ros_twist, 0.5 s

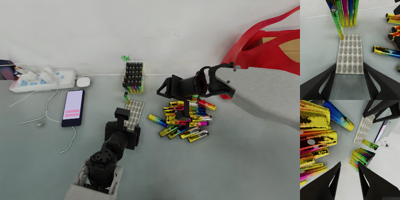R 533 -1 75, 21 64 -74, -10 77 63, 46. L 429 136 13, 70 -14 -70, -22 -98 -2, 69. Camera 287 50 532, 43 0 -90, -1 -100 -1

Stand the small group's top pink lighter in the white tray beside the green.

right_twist: {linear: {x: 0.000, y: 0.001, z: 0.000}, angular: {x: -0.37, y: -1.11, z: 1.28}}
right_gripper: {position: 0.047}
left_twist: {linear: {x: 0.000, y: 0.000, z: -0.001}, angular: {x: 0.00, y: 0.00, z: 0.00}}
left_gripper: {position: 0.065}
